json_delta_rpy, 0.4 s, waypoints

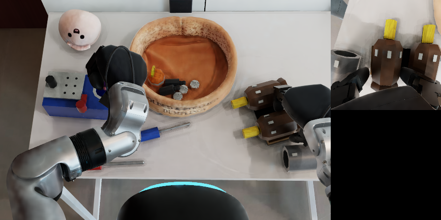R 338 -203 36, 2 16 -99, 92 39 8, 51, tips -17 53 129, -19 114 126, -50 44 58. L 370 139 113, 5 47 -88, 98 -19 -5, 25, tips 9 67 123, 11 101 130, 46 41 54. Camera 1 3 849, 40 4 -92, 3 -100 -3

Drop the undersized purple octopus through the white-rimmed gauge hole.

{"right": {"position": {"x": 0.0, "y": 0.0, "z": 10.0}, "rotation": {"roll": 0.1, "pitch": 0.4, "yaw": 0.0}, "grip": 0.61, "thumb": {"thumb_x": 0.0, "thumb_y": 0.2, "thumb_z": 0.0}, "index": {"index_x": 0.2, "index_y": -0.8, "index_z": -0.1}, "middle": {"middle_x": 0.0, "middle_y": 0.0, "middle_z": -0.1}}, "left": {"position": {"x": 17.3, "y": 24.5, "z": -4.0}, "rotation": {"roll": 19.3, "pitch": -0.7, "yaw": -0.2}, "grip": 0.20, "thumb": {"thumb_x": 0.1, "thumb_y": -0.3, "thumb_z": 0.1}, "index": {"index_x": 0.2, "index_y": 0.6, "index_z": 0.2}, "middle": {"middle_x": 0.0, "middle_y": 0.0, "middle_z": -0.1}}}
